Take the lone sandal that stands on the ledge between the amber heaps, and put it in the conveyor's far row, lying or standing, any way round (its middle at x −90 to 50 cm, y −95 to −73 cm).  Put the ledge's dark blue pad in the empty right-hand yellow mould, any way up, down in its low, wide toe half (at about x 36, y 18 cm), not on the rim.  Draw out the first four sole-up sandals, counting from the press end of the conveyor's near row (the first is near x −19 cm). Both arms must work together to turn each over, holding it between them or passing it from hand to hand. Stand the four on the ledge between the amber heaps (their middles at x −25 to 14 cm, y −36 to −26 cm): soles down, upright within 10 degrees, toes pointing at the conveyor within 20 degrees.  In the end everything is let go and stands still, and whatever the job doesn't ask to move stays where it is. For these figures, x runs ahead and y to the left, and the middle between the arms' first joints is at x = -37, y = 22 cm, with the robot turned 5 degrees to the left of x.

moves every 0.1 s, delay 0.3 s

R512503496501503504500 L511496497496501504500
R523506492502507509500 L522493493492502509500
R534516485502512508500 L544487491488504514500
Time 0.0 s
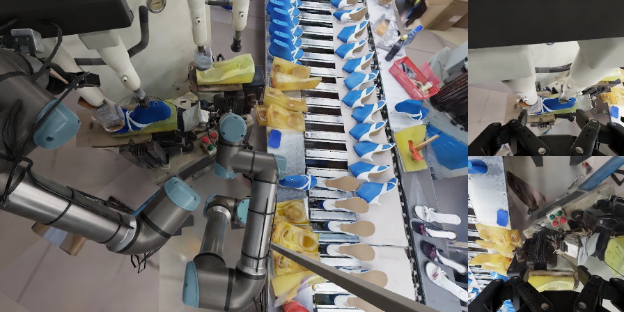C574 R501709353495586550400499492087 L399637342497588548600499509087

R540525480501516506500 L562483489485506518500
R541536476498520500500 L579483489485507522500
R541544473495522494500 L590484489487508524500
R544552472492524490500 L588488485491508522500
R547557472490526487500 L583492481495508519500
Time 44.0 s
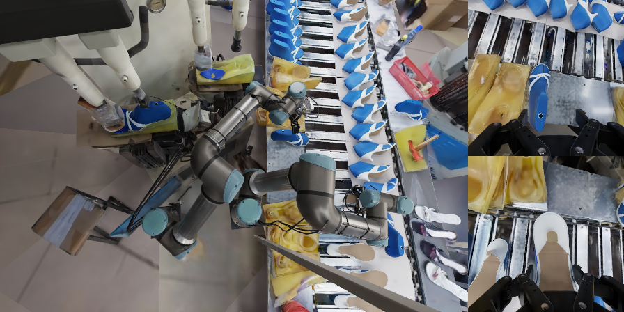C574 R670795279481596521496477597072 L593772372523596487510485402087

R440460549545487519490 L491463483478489493500
R439462549546489519490 L491464483477488493500
R439462549546490519490 L491464483477488493500
R439463549547491519490 L492465484477488494500
R440463549547492519490 L492466484477488494500
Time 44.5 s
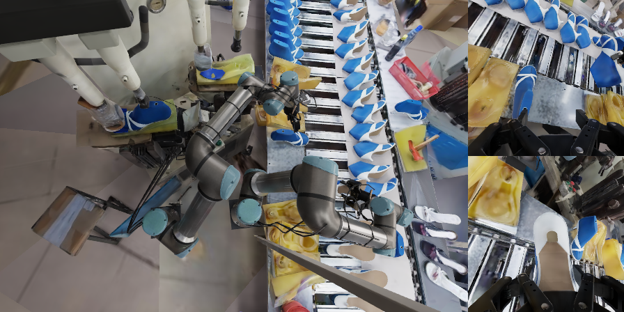C574 R652783293457573554490437577072 L590762367532590470519463409087

R441463549547494519490 L492466484477489494500
R441463549547495520490 L493467484476489495500
R442463548546496520490 L493468485476489495500
R444464546546497521490 L494469485477489496500
R446465544545499522490 L494470486478489496500
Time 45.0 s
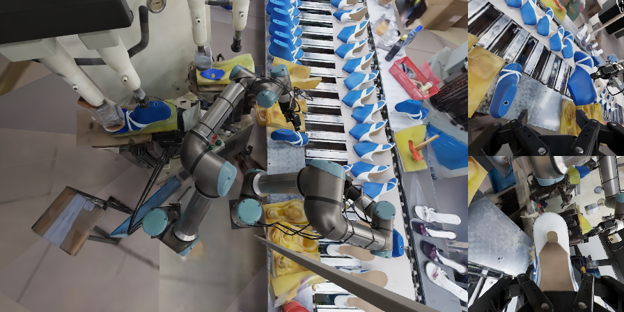C574 R634773308440530574500407538072 L588752362541578453526441424087

R448466542544500522490 L494471487478490497500
R452468538541502522490 L495473487479491497500
R456469535538502522490 L495475488480491498500
R463473530533503520490 L496478490483492498500
R468476526529503518490 L497480492486493498500
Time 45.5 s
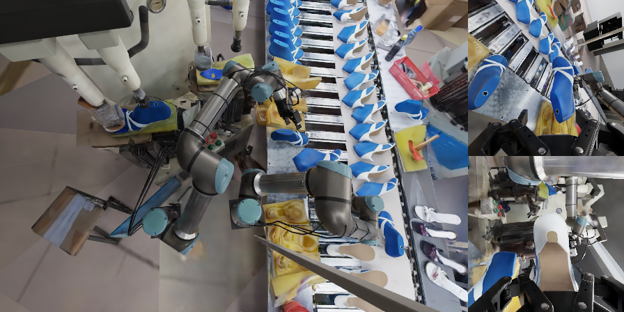C574 R616762323437480575520402491072 L586744358550564441531424443087

R478483518520502513490 L497486494490495499500
R486488511513502508490 L498491497493497499500
R493493506507501505490 L499494498496498500500
R496496503503500503490 L499496499
R498497501 L499497500
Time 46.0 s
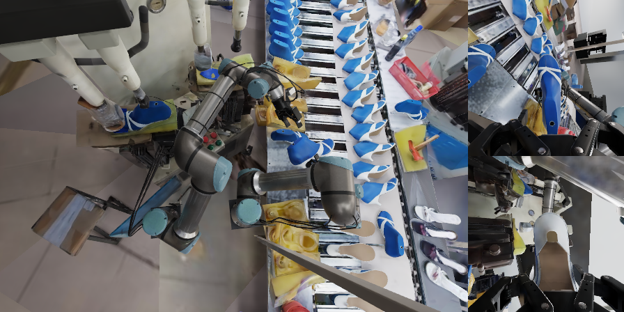C574 R606755332445446564536416459073 L585738355555553435533415459087

R499498500 L499498501
L499498501
L500498501
hold
hold
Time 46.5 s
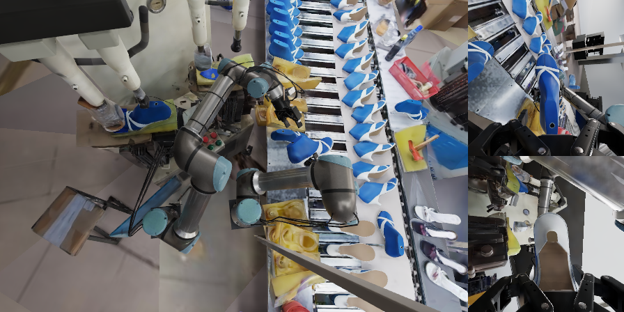C574 R604754333447441562539419456073 L584738354556551435534414462087

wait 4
L505504493501500500500
L510508486
L522519473
L533529461
L537533457
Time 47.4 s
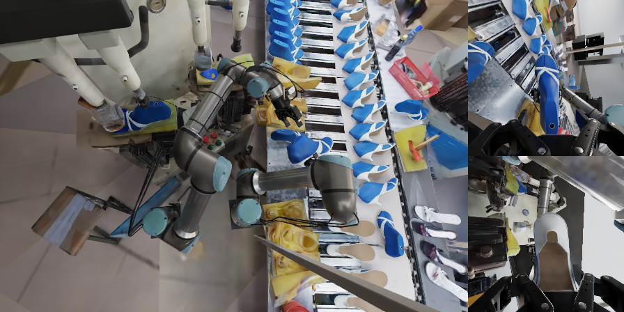C574 R604754333447441561539419456073 L585737354556551435533414462087

L537533457
L531528463
L525523470
L517517479
L511512485
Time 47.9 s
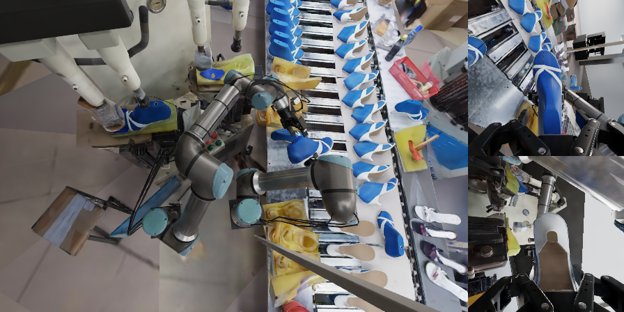C574 R604754333447441561539419456073 L593744344556551435534414461087

L507507491500500500460
L503504495500500500460
L502502497500500500460
L501501498
L500501498500500500460
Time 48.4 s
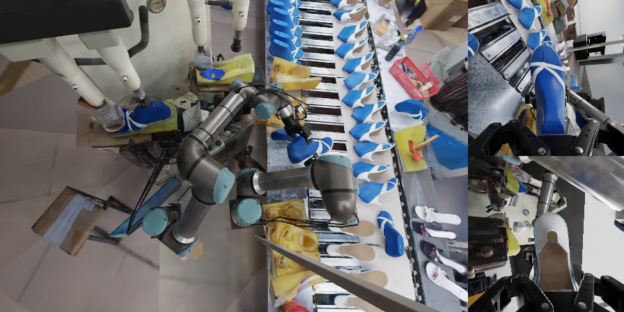C574 R604754333447441561539419456073 L598749338556551435533414461087

L500501499500500500460
L500501499500500500460
L500501499500501500460
L500501499500501500460
R500500500500500500515
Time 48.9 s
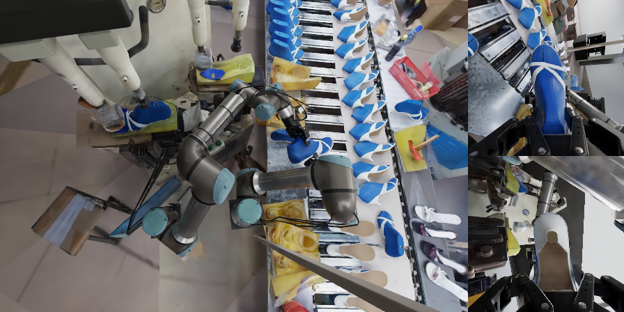C574 R604754333447441561539419456073 L599749338557552436533414461052

R501501500500500500515
R504504497500500500515
R506507493500500500515
R514516484500500500514
R521525476
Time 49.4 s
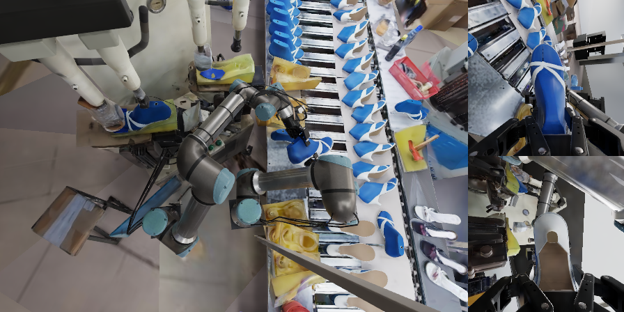C574 R604754333447441561539419456073 L598749338556552435533414461052

R530535466 L500502501502501501490
R537543458 L500505501505502501490
R539544464497496496500 L500510500508505502490
R539543473495491492500 L501514500511507502490
R539538478487488486500 L501519500514509503490
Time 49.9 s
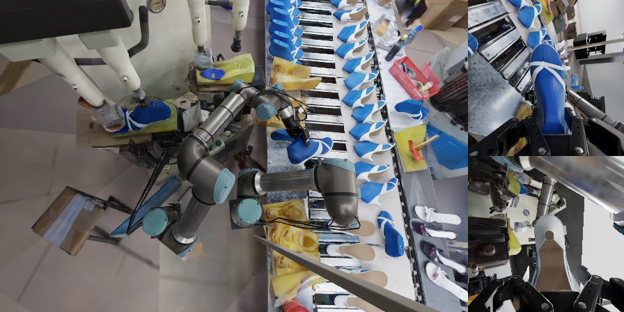C574 R609758327447441561539419456087 L598750338556552435533415460052

R540534481480486481500 L501522500515510503490
R542531475471487478500 L501524500517512504490
R545530469465490475500 L501526501518513504490
R548529460460494475500 L501527501519514505490
R550529453457498475500 L501528501520514505490
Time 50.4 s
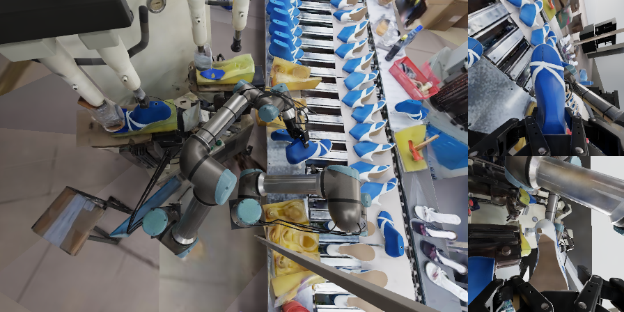C574 R620770319437452561534412467087 L599754338549561438532421448052

R552530445455501476500 L501529501520515506490
R553530440453504476500 L502530502520515506490
R554530435453507477500 L502530502520516506490
R554530431452509477500 L502530503520516507490
R555530428453512477500 L502531504520516507490
